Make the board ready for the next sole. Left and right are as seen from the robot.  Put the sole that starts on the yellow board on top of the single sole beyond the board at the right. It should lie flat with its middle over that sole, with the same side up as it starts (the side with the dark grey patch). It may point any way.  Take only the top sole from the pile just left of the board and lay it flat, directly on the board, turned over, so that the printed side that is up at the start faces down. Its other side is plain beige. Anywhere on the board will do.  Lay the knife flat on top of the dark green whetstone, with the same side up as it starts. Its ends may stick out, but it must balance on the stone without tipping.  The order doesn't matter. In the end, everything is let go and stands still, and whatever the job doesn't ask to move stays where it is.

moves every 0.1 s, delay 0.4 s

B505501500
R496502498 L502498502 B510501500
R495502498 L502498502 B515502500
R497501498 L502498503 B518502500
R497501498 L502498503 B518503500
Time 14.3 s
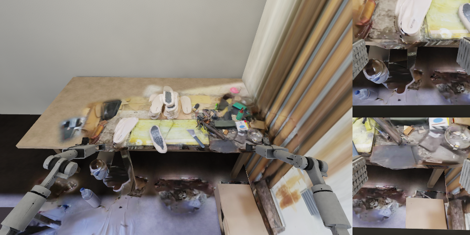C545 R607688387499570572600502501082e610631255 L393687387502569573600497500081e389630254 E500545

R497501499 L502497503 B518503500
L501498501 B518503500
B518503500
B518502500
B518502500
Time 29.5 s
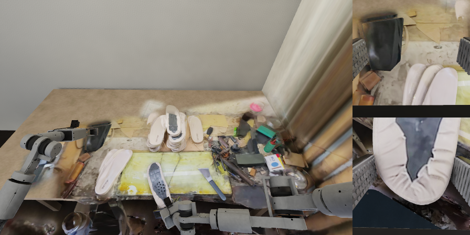C545 R488723322472582550587500549069e577621284 L392657384500569572600497502081e386629257 E500545

R501489501
R502477501
R517471510500503500490
R533469518500506500490
R541470522500507500490
R540470521500506500490
R542471522501506500490
R542470523501506500490
R542471522500507500490
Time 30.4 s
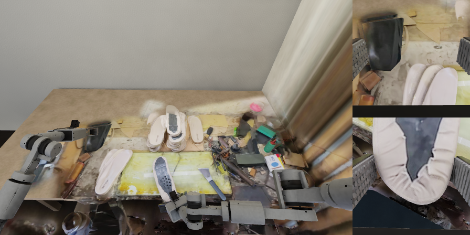C545 R498709327475583550590501543070e589620290 L392657384500569572600497502081e386629257 E500545

R541470522500507500490
R541470522501507500490
R541470523501507500490
R542470522500507500490e532480520
R542470522500506500490e532477521
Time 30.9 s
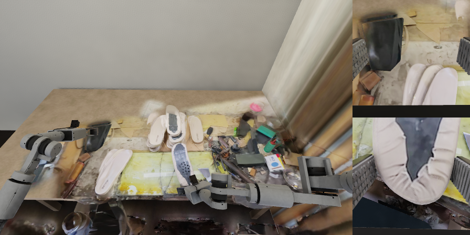C545 R520693338482583553595500532070e607616299 L392657384500569572600497502081e386629257 E500545

R533479527501505500490
R525489529501505500490
R521493527501504500490
R512503529e507487513
R503513532e500490512
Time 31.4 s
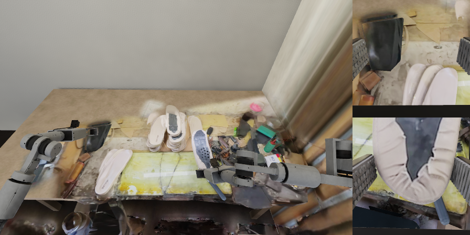C545 R541678350489583555598499520070e621608307 L392657384500569572600497502081e386629257 E500545

R499516533
R500511519
R500510519
R498515527
R499518531
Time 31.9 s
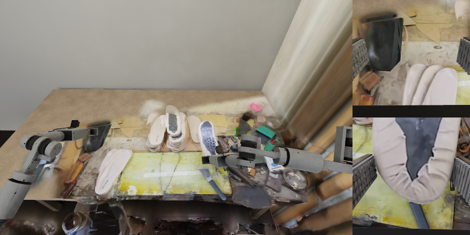C545 R546681365491583556599500517070e625602312 L392657384500569572600497502081e386629257 E500545

R499511519
R498511519
R497516527
R498518531
R498511519
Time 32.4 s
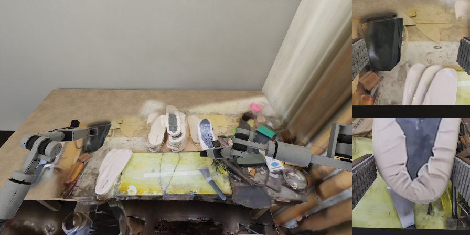C545 R546688377492582556599499516069e621602314 L392657384500569572600497502081e386629257 E500545

R498510519
R498515526
R498518530
R498511519
R497511519
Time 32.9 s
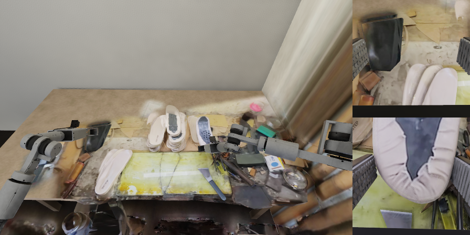C545 R543695389491582556599500517069e614602316 L392657384500569572600497502081e386629257 E500545

R497515526
R497517530
R497511519
R497511517
R496515521
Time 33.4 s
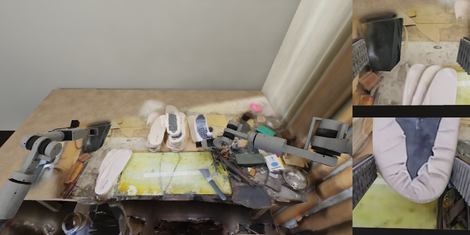C545 R543703402491582556599500517069e604600319 L392657384500569572600497502081e386629257 E500545

R496513521
R495510515
R496509510
R494511505498502501490
R497509509
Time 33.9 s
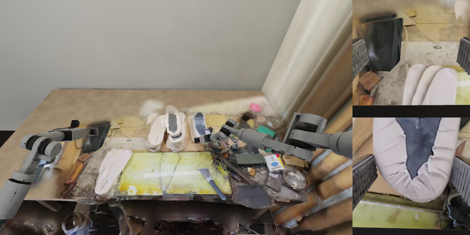C545 R542710414491582556598499517069e587598321 L392657384500569572600497502081e386630257 E500545

R497507507
R498506506 L500497500
R499505505 L500494499
R499504504 L500494499
R499504503 L500495499
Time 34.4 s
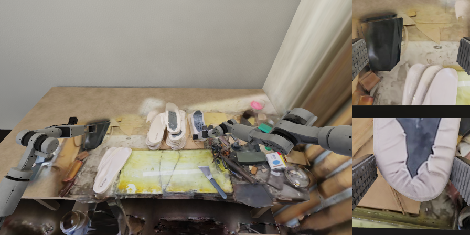C545 R538707419491583555599500516069e573591324 L391652387501569572600497501081e383628262 E500545

R498504504e504510501 L500496500
R499504504e500508499 L500496500
R500502503 L500497500
L500497499
L500497499
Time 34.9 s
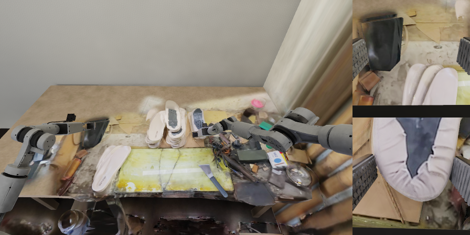C545 R539708420492583555599500514069e573593323 L392650387502569572600497500081e382631265 E500545

L500498500
hold
hold
hold
R500503500
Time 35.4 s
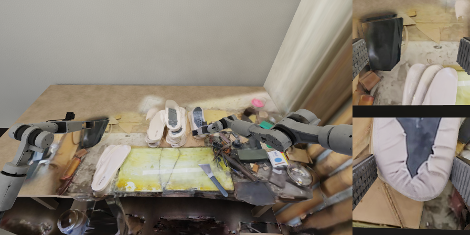C546 R537707422491582556599500515069e571593324 L390648387501569572600497501081e381631265 E500545

R500505500
R500506499
R499504500
R499504500
R499506500
R500506500
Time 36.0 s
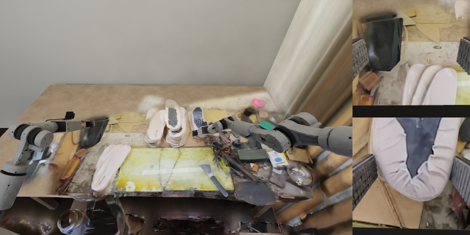C546 R537708422491582556599500516069e571594324 L390648387501569572600497501081e381631266 E500545

R501504500
R500504500
R500505500
R500506500
R500500500
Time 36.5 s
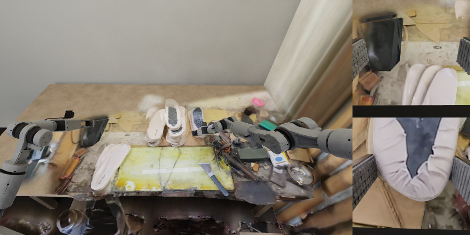C546 R539708419492582556599500515068e572596320 L392647384501569572600497501081e382631265 E500545

R500500500
L499498499
hold
hold
R500500500500500500514
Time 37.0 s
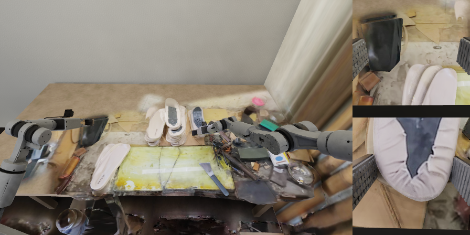C546 R539708419491582556599500515068e572596319 L392645385502569573600497500081e382631265 E500545

R500499500500500500513
R500499500500500500512
R500499500500500500508
R501493492
R503488484
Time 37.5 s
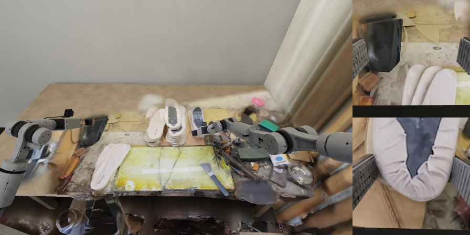C546 R539708419491582556599500515072e571594320 L392645385502569573600497500081e382631265 E500545

R515474484e483427532
R508472480
R504469478
R506465477
R507463477500501500475
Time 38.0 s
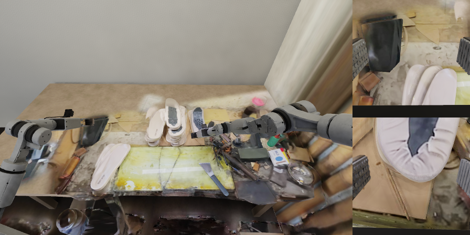C546 R540705413491582556599500516079e566578327 L392645385502569573600497501081e382631265 E500545

R508463477500501500475e487452501
R506478488500500499481e489472498
R504491500
R504499501500501500507
R504499502
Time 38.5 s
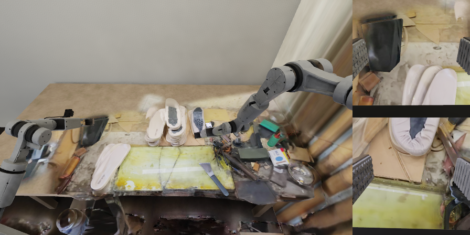C546 R540688399490583555599502514054e563553334 L392645385502569573600497500081e382631265 E500545

R505499502
R505499501
R503499501
hold
hold
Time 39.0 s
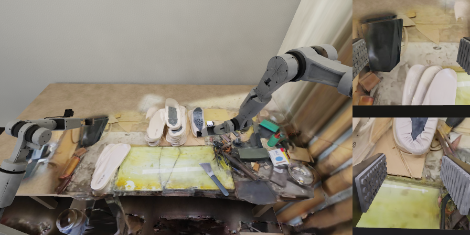C546 R541686399491582556599501516053e561548333 L392645385502569573600497500081e382631265 E500545

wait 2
R503503492499498499500e499500500
R512511473497495496500e503499501
R522518448493490493500e508497503
R525521425489487493500e512495505
R524518411487484494500e514495506
R518511407486484496500e514495505
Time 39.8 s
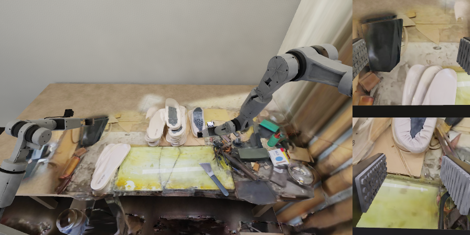C546 R543687395491583555598498519053e563547334 L392645385502569573600497500081e382631265 E500545

R512504412487485498500e513495505
R505498428490488500500e511496504
R502496455493493501500e507497502
R501498483497498500500e503498501
hold
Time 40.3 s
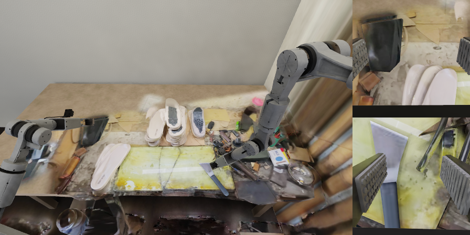C546 R554696350487594531588497547053e568545336 L392645385502569573600497500081e382631265 E500545

hold
hold
hold
R500502500
R500504501499500499500
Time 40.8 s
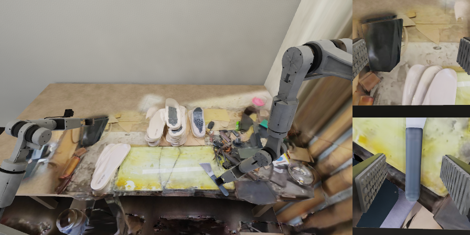C546 R554695338485596524585500552053e570545337 L392645385502569573600497500081e382631265 E500545

R499504501498500499500
R499504501
R499504501498500499500
R500505500
R499504502499500499500
R499504500498500499500
R499504501
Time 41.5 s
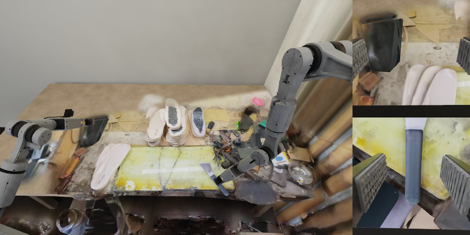C546 R554697339487597522585500552053e570546337 L392645385502569573600497500081e382631265 E500545

R499505501498499499500
R500505501
R499504502499500499500
R499504500
R500504501498500499500
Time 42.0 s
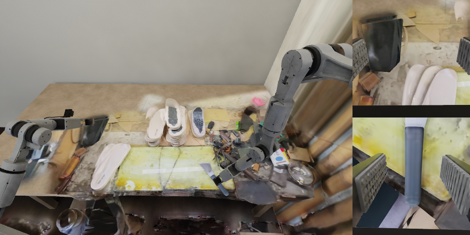C546 R554700339488598519585500552053e571547337 L392645385502569573600497500081e382631265 E500545

R500504500
R499504502499500499500
R499505501
R499504501499500499500
R500504500498500499500
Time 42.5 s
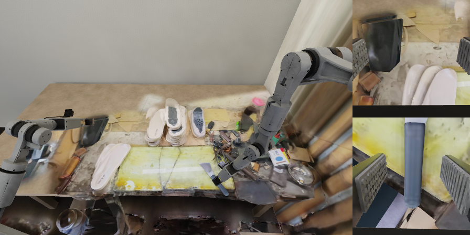C546 R553702340490598516585500552053e571548337 L392645385502569573600497500081e382631265 E500545

R499504501
R499505501498500499500
R499505500
R499504501499500499500
R500505500
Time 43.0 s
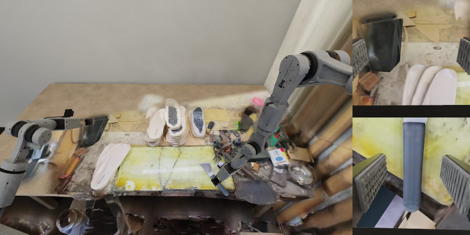C546 R553704340491599514585500552053e571550337 L392645385502569573600497500081e382631265 E500545

R499505501498499499500
R499503500
R499502501
R500504500
R500505500
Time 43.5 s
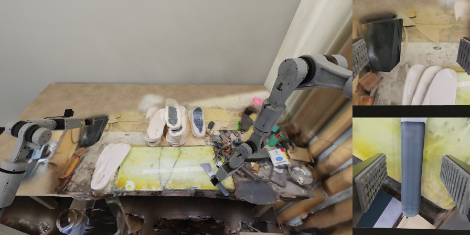C546 R553707340494599511585500553053e571552337 L392645385502569573600497500081e382631265 E500545

R500505500
R500504499
R500504499
R500505499
R499505500
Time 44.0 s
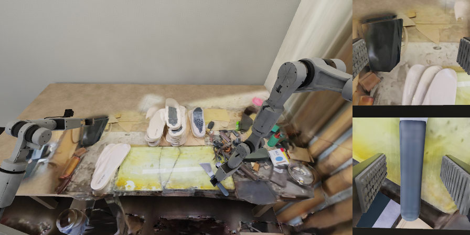C546 R553709341494599510585500553053e571554337 L392645385502569573600497500081e382631265 E500545

R499504500
hold
hold
hold
hold
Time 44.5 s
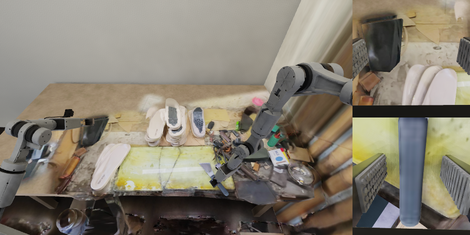C546 R553712341494599510585500553053e572557336 L392645385502569573600497500081e382631265 E500545

R500499500500500500460
R500499500500500500460
R500500500500500500460
R500500500500500500475
R500499500500500500475
R500499500500500500475
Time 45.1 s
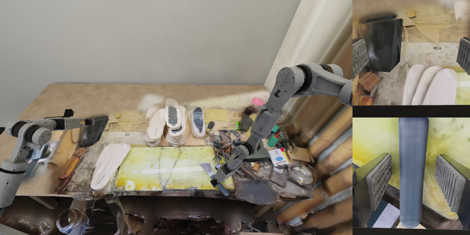C546 R553712341494599510585500553025e572557336 L392645385502569573600497500081e382631265 E500545

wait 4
R499482500500495500490
R498465500500490500490
R497458503501489500490
R498457504501489501490
R509460509500488501490
R521463516500489500490
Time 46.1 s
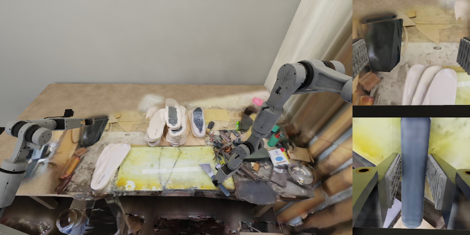C546 R553705339493599508580500559025e573551337 L392645385502569573600497500081e382631265 E500545

R530468522501490500490
R534471526501490500490
R536473524500491500490
R536473525500492500490
R536474525501492501490
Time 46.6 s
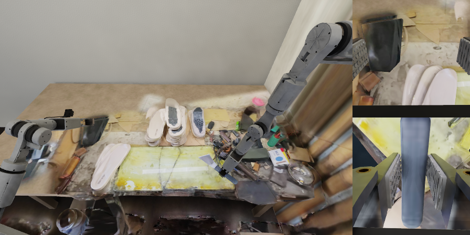C546 R559686345491599508565500576025e585533339 L392645385502569573600497500081e382631265 E500545

R537474525501491501490
R522485514500495500490
R506495506
hold
hold
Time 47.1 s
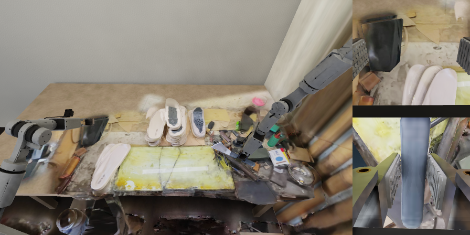C546 R578672356489599505549501587025e610524338 L392645385502569573600497500081e382631265 E500545

hold
R501500501e500500500
R502503504500499500490e501503501
R505506508500497499490e503508501
R508510512500495499490e504512502
R510512516500494499490e505515502
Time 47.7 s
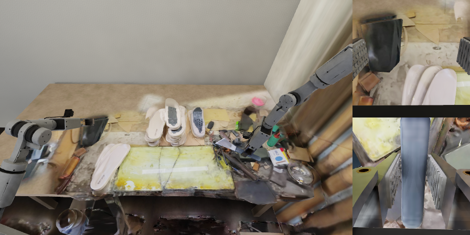C546 R580671359489599506549500587025e616523337 L392645385502569573600497500081e382631265 E500545

R514515518500493498490e507518502
R516516519500492498490e508521501
R518518519500492499490e509523501
R520519519500491500490e510525500
R523519518499491500490e511526499
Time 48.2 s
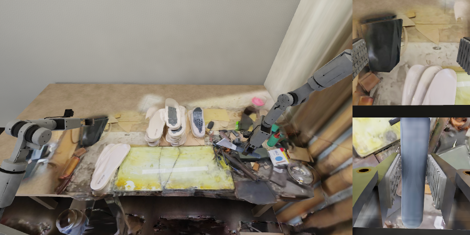C546 R584676365491599505540499592025e619529338 L392645385502569573600497500081e382631265 E500545

R526519517499492499490e511526498
R527519516499492500490e511526497
R528518513499492501490e512526496
R529517511500493501490e512524495
R529515509500494501490e511522494
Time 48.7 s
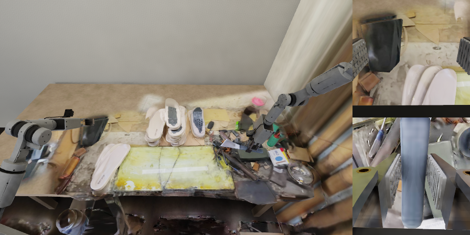C546 R595686375491600503523499597025e624542338 L392645385502569573600497500081e382631265 E500545

R528514507500494501490e510521494
R526512505500494501490e509519494
R523510503500496501490e508516494
R519507503500497501490e506512495
R515505502500497500490e505509496
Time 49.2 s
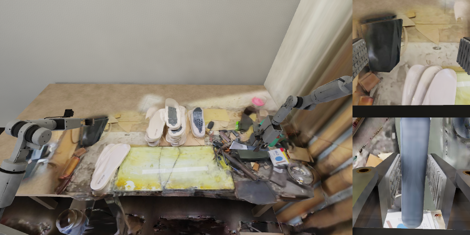C546 R610694381489599501507500600025e629554335 L392645385502569573600497500081e382631265 E500545

R510503501e503504498
R503501500e501501499
hold
hold
hold
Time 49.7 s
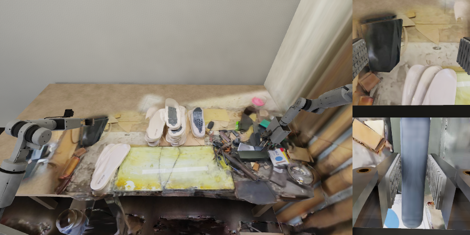C546 R619698382489599500501500600025e632560333 L392645385502569573600497500081e382631265 E500545

hold
R499502500
R500504500
R500504500
R500503500
R500504500
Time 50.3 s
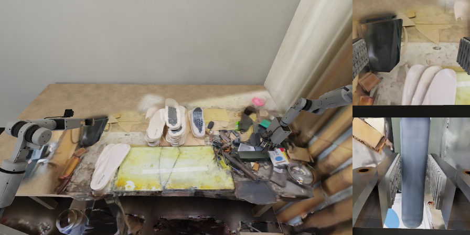C546 R619698383489599500501500600025e632561333 L392645385502569573600497500081e382631265 E500545

R500504500e492500503
R499505499e491500503
R500503500
R500503500
R501504500
